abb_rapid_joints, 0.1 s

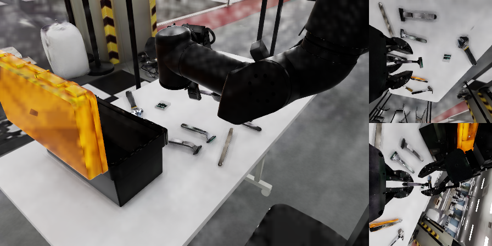R joints 2 -27 58 -104 -14 17 -42, 367 -12 118, 88 21 -43, 35 -90 27, 13. L joints -14 5 -8 -85 102 65 64, 413 15 136, 18 -51 -84, 25 -80 55, 58. Camera -36 663 544, 51 -65 -57, -79 -62 0
T_ROB_R: MoveAbsJ [1.6,-27.1,57.9,-104.3,-13.8,17.3,-42.5], vmax, fine, tool0;
T_ROB_R: g_MoveTo 12.9;
T_ROB_L: MoveAbsJ [-14.0,5.4,-7.6,-85.3,102.4,64.9,64.1], vmax, fine, tool0;
T_ROB_L: g_MoveTo 58.1;

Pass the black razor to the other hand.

T_ROB_R: MoveAbsJ [4.3,-27.9,53.8,-106.1,-22.1,11.1,-38.9], vmax, fine, tool0;
T_ROB_R: g_MoveTo 0.0;
T_ROB_L: MoveAbsJ [-13.2,6.3,-7.3,-87.9,105.7,64.8,67.3], vmax, fine, tool0;
T_ROB_L: g_MoveTo 60.2;
